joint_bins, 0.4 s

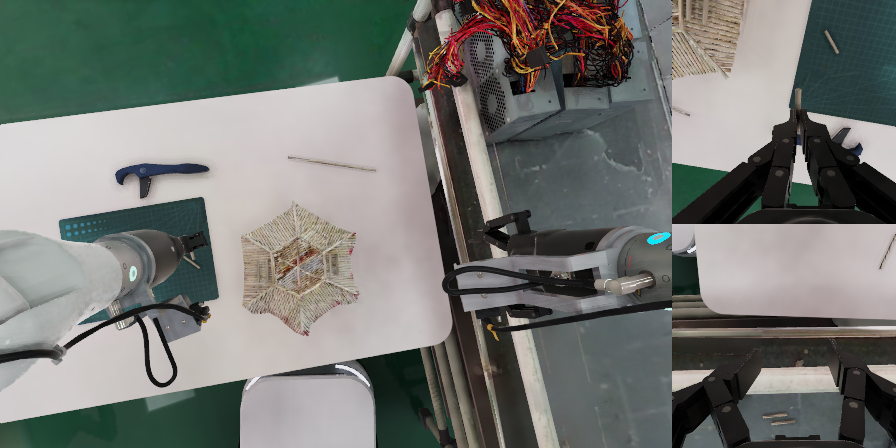R joints 129 -60 -104 56 -71 -88 12, 441 -240 321, 0 10 -99, 98 20 2, 53. L joints -109 66 94 -68 97 78 24, 467 197 197, 11 1 -99, -33 94 -3, 3. Camera 452 1 865, 7 -7 -100, -1 -100 7

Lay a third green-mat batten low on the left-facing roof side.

135 137 106 118 136 133 100 143 120 132 129 108 127 136 120 2
